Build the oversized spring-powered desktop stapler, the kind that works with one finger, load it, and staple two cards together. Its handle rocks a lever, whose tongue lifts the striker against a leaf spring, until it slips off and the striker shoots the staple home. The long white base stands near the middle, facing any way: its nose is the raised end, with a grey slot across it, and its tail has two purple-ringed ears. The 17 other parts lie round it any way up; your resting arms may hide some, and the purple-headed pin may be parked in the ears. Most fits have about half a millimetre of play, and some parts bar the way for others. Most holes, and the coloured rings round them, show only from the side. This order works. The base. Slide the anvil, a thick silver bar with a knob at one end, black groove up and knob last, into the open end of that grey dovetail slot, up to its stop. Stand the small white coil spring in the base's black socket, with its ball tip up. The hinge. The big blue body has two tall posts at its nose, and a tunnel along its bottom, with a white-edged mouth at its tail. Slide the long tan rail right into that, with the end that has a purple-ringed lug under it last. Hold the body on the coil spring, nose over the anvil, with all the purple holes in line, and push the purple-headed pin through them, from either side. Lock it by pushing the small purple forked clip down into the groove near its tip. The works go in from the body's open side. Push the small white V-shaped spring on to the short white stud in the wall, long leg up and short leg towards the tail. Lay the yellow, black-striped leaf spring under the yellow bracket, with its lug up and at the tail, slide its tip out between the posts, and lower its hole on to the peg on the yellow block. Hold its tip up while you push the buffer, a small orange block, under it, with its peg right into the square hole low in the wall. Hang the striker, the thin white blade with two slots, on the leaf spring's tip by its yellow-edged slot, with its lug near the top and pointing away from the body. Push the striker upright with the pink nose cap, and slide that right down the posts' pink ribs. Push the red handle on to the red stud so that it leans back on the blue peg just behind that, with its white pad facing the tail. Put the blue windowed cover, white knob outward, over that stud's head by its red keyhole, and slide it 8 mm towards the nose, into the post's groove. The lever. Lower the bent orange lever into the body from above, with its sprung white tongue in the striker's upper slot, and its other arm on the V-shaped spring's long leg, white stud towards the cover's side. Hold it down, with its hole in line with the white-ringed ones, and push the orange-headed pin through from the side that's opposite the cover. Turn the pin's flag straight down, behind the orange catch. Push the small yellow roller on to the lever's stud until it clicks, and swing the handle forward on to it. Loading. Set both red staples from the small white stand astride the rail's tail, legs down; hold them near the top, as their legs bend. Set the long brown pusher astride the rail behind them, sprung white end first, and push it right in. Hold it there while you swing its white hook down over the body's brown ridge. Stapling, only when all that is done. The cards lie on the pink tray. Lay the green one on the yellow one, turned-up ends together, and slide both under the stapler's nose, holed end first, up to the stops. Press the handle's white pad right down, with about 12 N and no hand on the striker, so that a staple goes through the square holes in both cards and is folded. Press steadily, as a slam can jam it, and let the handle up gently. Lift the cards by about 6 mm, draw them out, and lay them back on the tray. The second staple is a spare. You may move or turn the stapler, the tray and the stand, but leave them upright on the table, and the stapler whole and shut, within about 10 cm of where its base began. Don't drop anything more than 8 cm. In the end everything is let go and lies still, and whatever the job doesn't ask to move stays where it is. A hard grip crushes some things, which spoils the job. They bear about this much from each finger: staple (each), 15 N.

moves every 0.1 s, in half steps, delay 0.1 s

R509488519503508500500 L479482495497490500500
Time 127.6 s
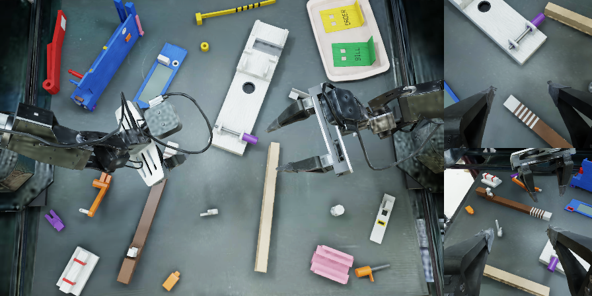C576 R519675289410536477479510597061 L476693305561573530544500410060

R520478538504516499500 L457464490494480500500
R521468551504524499500 L440448487493476498500
R518470556506526498500 L433444485490478498500
R514474552504526496500 L433448488489478499500
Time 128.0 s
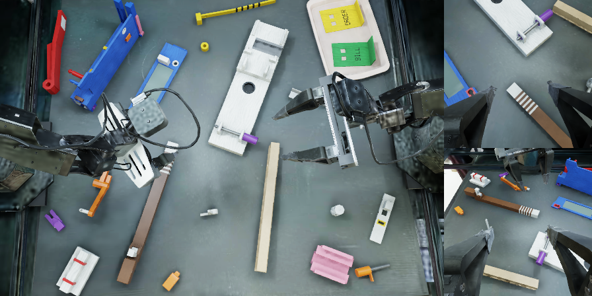C576 R523672296408538489490506599061 L467687303556575535555498417060

R514472552503528495500 L430450490487480501500
R514468549500528494500 L428454492486482502500
R516466545500526494500 L430454493484482501500
R522472537498524491500 L428456492483486502500
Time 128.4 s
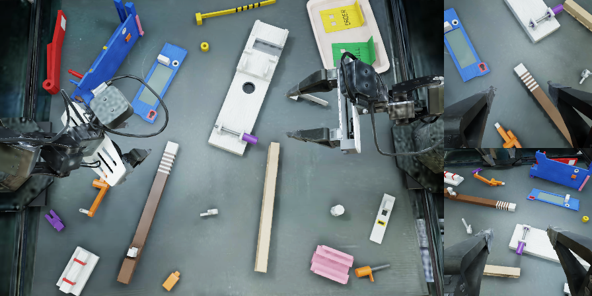C576 R526670306410543506508504600061 L454679302551578536566491425060

R527476530495522488500 L425458491481488503500
R528476526492520488500 L428458492481490503500
R534480518491518484500 L430456493479494503500
R539484511490516482500 L431456492476496503500
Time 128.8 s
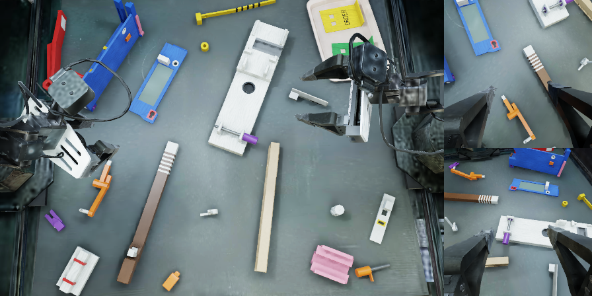C576 R533668312416552516522504597061 L440673300546584530571485431060

R541486507490514482500 L434454492476496503500
R553490496489510478500 L432458496472500501500
R564492488486510472500 L430462493469504501500
R571492477483504469500 L455478497472504498500
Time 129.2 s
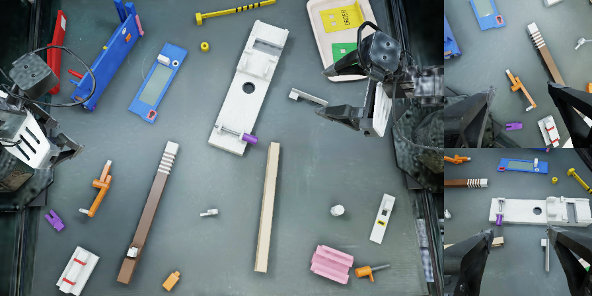C576 R544669312427566519531507595061 L427668299544589515571476434060

R573494467482500468500 L479494495479506497500
R550492475486498478500 L497500497487504498500
R548492470486496481500 L503502497494502500500
R557492465486494478500 L503502497
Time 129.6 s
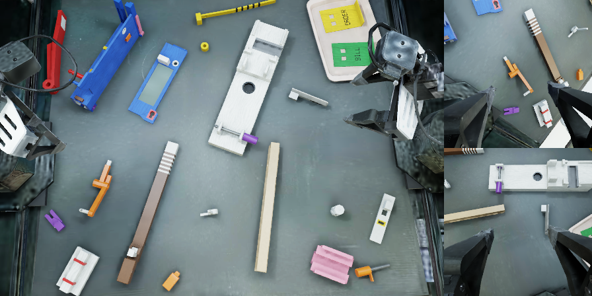C576 R556670308440579513533510594061 L425667298545589505570469436060

R550492469488494481500
R544492469488492484500 L504502499
R541494471490490485500
R540492473490492485500
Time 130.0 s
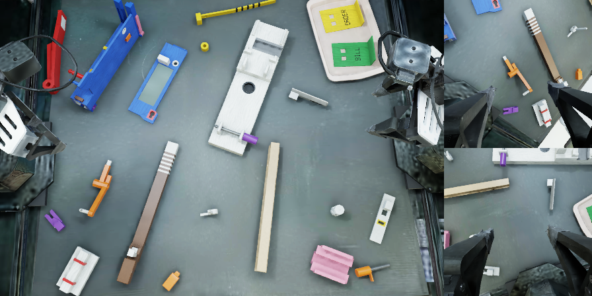C576 R566670302450586504530513594061 L425667298545589505570468436060

R534490478492494488500
R521490484495494494500
R512494487496494496500
R511498488496496496500
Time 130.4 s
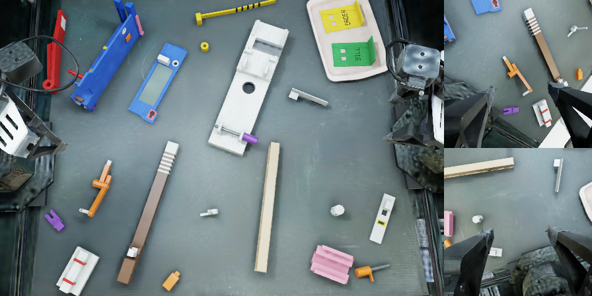C576 R572670299456590499528515595061 L425667298545589505570469435060

R509498489498496494500
R509500489498496494500
R509502489496496496500
R509502489496496496500
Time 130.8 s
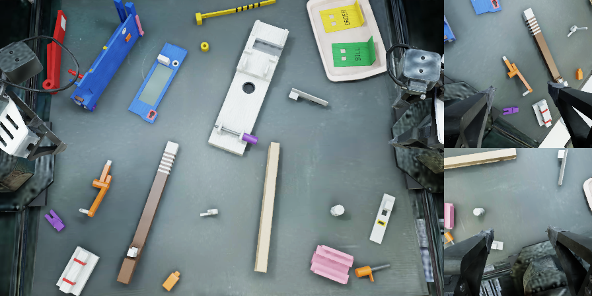C576 R574671298459591497527516595061 L425667298545589505570469435060

R508502491498496494500
R505500493
hold
hold
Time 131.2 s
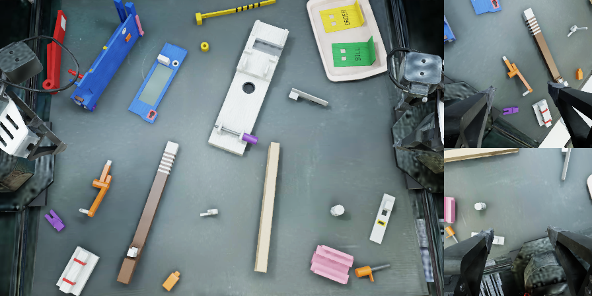C576 R576671297461592495526516595061 L425667298545589505570469435060

hold
hold
hold
hold
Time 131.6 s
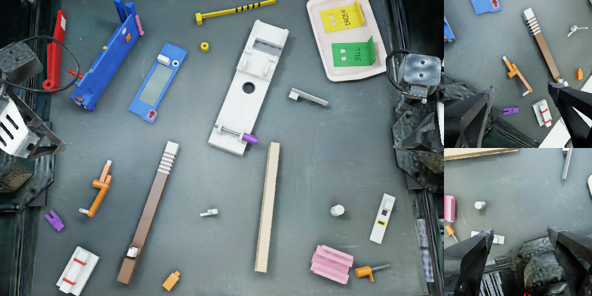C576 R576671296462592495526516595061 L425667298545589505570469435060

hold
hold
hold
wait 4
R488492484494492505470 L520498517501494504462
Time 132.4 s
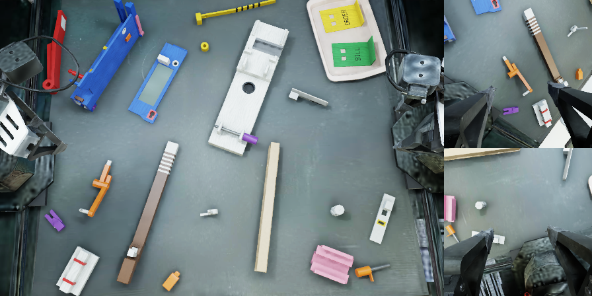C576 R575671296462592495526516595061 L425667298545589505570469435060

R475480466490484509470 L542494532504488507463
R463480455487480512481 L561496545504484507475
R457486452487478512500 L569500548504486504494
R458490449485478513500 L572506548503488503500
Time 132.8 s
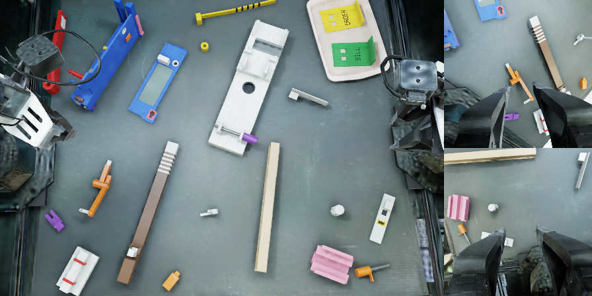C576 R570668290458589485515523596031 L433669304538592509575475439023

R471492464490486509500 L552500534501490499500
R468492464488486511500 L553502533501490499500
R463492458488484513500 L560504537503490500500
R453490451483482517500 L571508544503490500500
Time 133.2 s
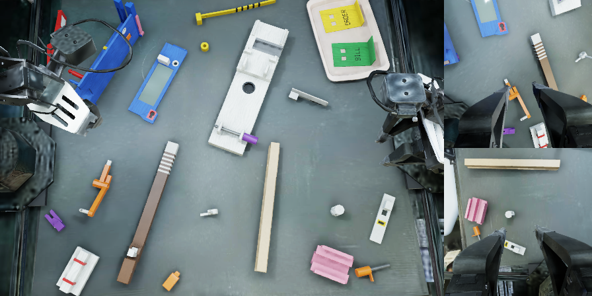C576 R564668283454585475505530595031 L442672309534593512579478442023

R468492464488488513500 L552502534501492499500
R467492465487490512500 L550504535501492499500
R460494461486488515500 L561506539504492499500
R452494452483486517500 L571510547503490500500
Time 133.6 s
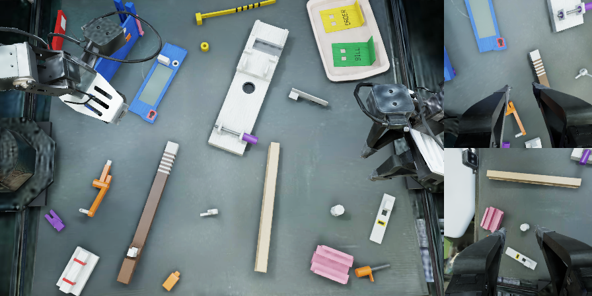C576 R557666277450579465494537593031 L451676315531594514581482445023

R467496465488492513500 L550502535503492497500
R464496468486496515500 L550502535501492499500
R452496467486496518500 L560502540503490497500
R441500461483496520500 L571508547504488499500
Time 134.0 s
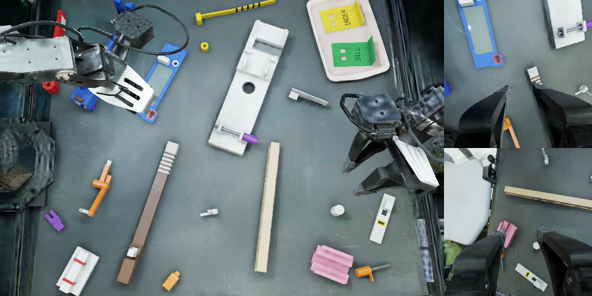C576 R548664270444571457486543589031 L461680320528595516583485447023

R462502472488498513500 L550498535503490497500
R456506483489504515500 L550500535503492497500
R444510488489508518500 L560502540503490497500
R430512490489510521500 L569506548503490497500
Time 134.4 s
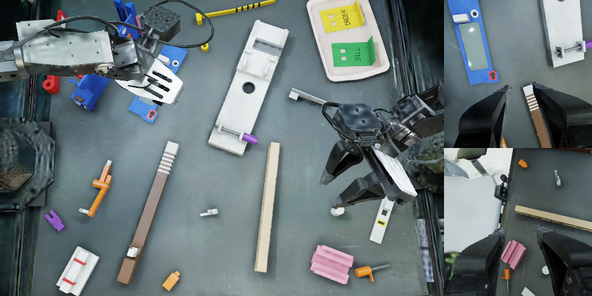C576 R538664266437561453481547586031 L470684325524595518586488450023

R454508493491508514500 L549498537503492497500
R456518507495514510500 L549498537503492497500
R449528518500520508500 L559500542503490497500
R439536525502524511500 L568504549504488499500
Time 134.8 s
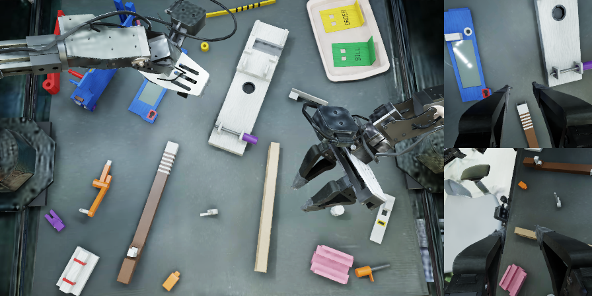C576 R527667266428554456484549586031 L479688330521596520587490452023

R462524518502516509500 L549494537503490497500
R472532525504518504500 L549492537503490497500
R472540535507522502500 L557498543503490497500
R469552544510526499500 L568504549503490497500
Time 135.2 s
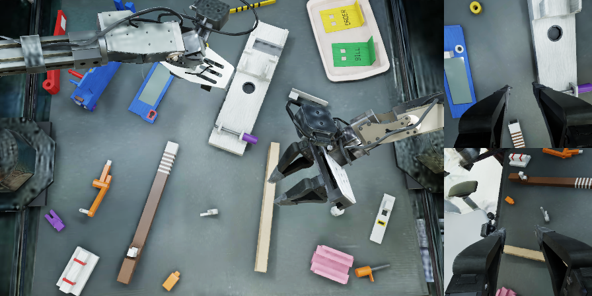C576 R518672270422552466492546589031 L488693335517596522589494456023

R483534532507518499500 L547492538504492496500
R490536531509516498500 L547492538504490496500
R492544536513516496500 L554496543503490497500
R492556548516520494500 L564504550504488499500
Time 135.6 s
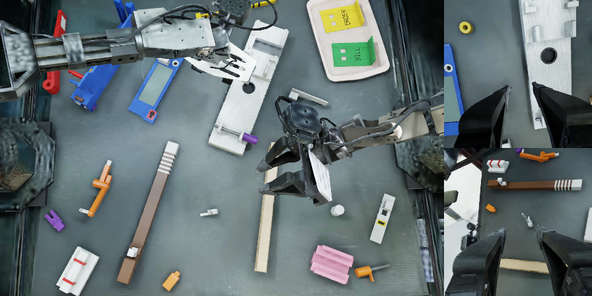C576 R514679276419555479504541591031 L497698341514596523591497458023

R498538534512514495500 L543490539504490496500
R504544537515514492500 L538490536504490496500
R506552546518518490500 L540494536504490496500
R509554546516520488500 L539498535503490497500
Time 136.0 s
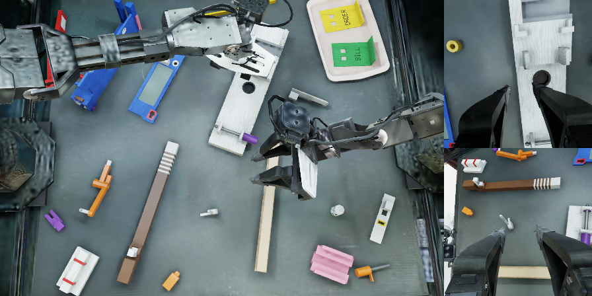C576 R512688283420559492514532594031 L504704345510596524592500462023

R516558548515520484500 L522484528504492496500
R521562551518520481500 L513468521505494493500
R521554545515516484500 L507460517503494492500
R526550544515516484500 L508458515503496492500
